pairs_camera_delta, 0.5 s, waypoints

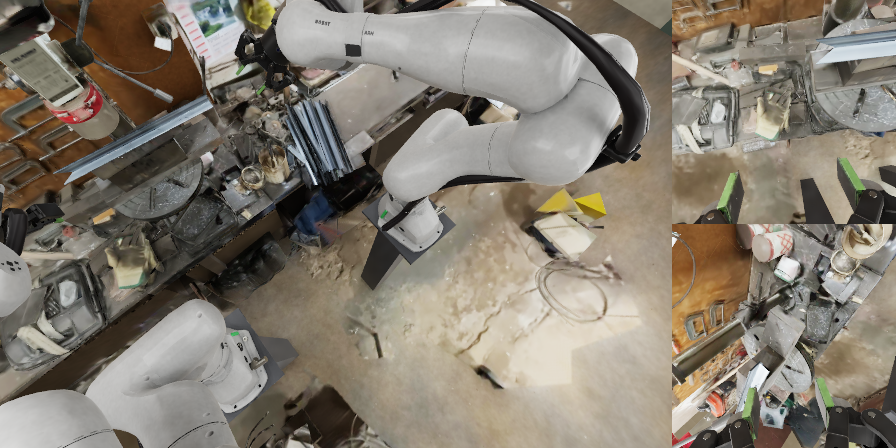R -208 -348 767, -68 26 69, 69 54 48, 56. L -593 13 626, -31 -3 95, 79 -56 24, 88. Camera 1179, 0 -35 -94

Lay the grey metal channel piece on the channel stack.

R: position x=-145 y=+71 z=+1 rotation rx=-14.8 ry=-5.2 rz=+16.8 grip=+1
